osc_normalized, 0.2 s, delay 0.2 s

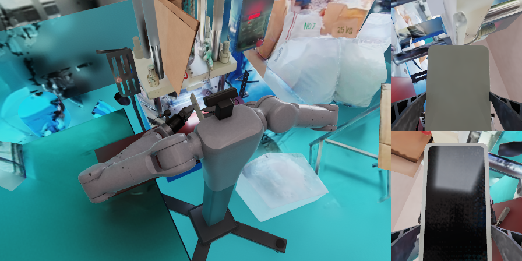R 253 -25 205, 33 94 12, 35 0 -94, 71. L 282 -8 216, 31 -94 12, -35 1 94, 69. Camera -396 307 1159, 50 -24 -83, -43 -90 0

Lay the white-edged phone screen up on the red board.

[0.000, 0.000, 0.000, 0.000, 0.000, 0.000, -0.35, 0.002, 0.001, 0.000, 0.000, 0.000, 0.000, -0.41]
